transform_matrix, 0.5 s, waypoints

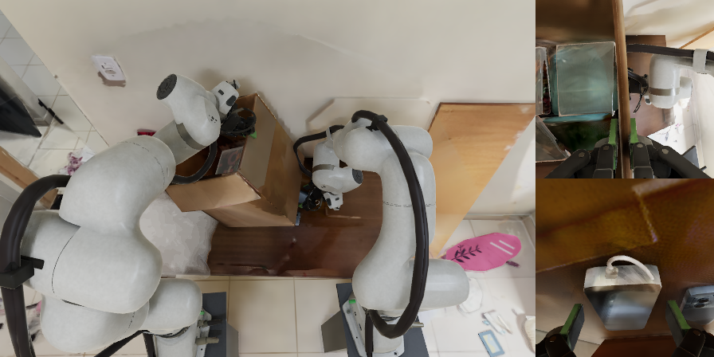R 492 -154 18, 20 50 -84, -93 37 0, 91. L 492 45 495, 20 -52 -83, -20 -85 48, 15. Camera -136 18 1304, 50 -2 -87, -7 -100 -2
right matrix: -0.312 -0.930 0.197 0.492 -0.782 0.368 0.502 -0.154 -0.539 0.002 -0.842 0.018; gripper: 0.091
left matrix: 0.959 -0.200 0.200 0.492 -0.071 -0.853 -0.517 0.045 0.274 0.481 -0.833 0.495; gripper: 0.015

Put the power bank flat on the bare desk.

right matrix: -0.308 -0.927 0.213 0.499 -0.758 0.375 0.534 -0.142 -0.575 0.003 -0.818 0.013
left matrix: 0.955 -0.194 0.224 0.496 -0.051 -0.852 -0.522 0.063 0.292 0.487 -0.823 0.496; gripper: 0.000
